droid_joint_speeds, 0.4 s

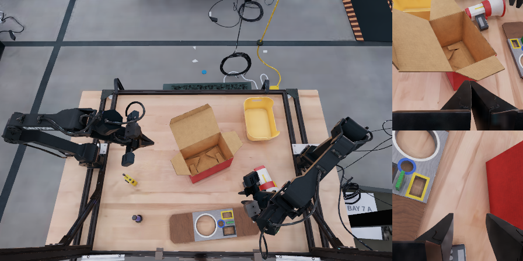R joints 44 91 69 -51 32 13, -172 -156 155, 20 56 -80, 84 32 43, 31. L joints -3 56 62 -46 -3 -3, -9 168 278, 1 -76 -65, -100 -1 0, 0. Camera -299 -2 1032, 41 2 -91, 0 -100 -2

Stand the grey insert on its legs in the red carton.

[-0.02, 0.31, 0.16, 0.13, -0.41, 0.52, 0.61, 0.00, 0.00, 0.00, 0.00, 0.00, 0.00, 1.00]
